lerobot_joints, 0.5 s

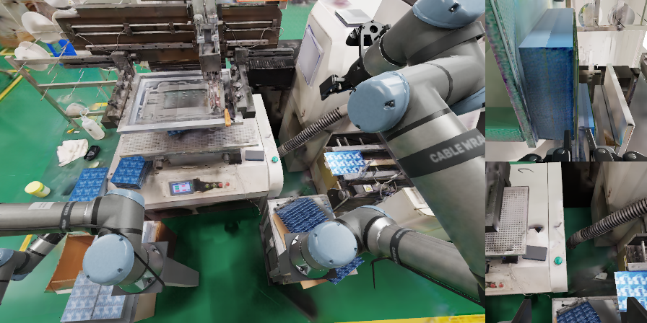R joints -71 -54 -111 -78 82 15, 374 -354 629, 46 2 -89, 3 -100 0, 88. L joints 7 -158 -92 -105 34 86, 300 732 53, 89 -45 -4, 4 -2 100, 15. Camera -92 -32 998, 55 -6 -83, -7 -100 2
{"right_j1.pos": -70.9, "right_j2.pos": -54.0, "right_j3.pos": -111.3, "right_j4.pos": -78.3, "right_j5.pos": 82.3, "right_j6.pos": 15.3, "right_grip.pos": 100, "left_j1.pos": 7.5, "left_j2.pos": -158.3, "left_j3.pos": -92.0, "left_j4.pos": -105.3, "left_j5.pos": 34.5, "left_j6.pos": 86.0, "left_grip.pos": 18}

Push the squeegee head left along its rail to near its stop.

{"right_j1.pos": -70.9, "right_j2.pos": -54.0, "right_j3.pos": -111.3, "right_j4.pos": -78.3, "right_j5.pos": 82.3, "right_j6.pos": 15.3, "right_grip.pos": 100, "left_j1.pos": 7.3, "left_j2.pos": -157.2, "left_j3.pos": -93.6, "left_j4.pos": -102.1, "left_j5.pos": 34.5, "left_j6.pos": 83.6, "left_grip.pos": 0}
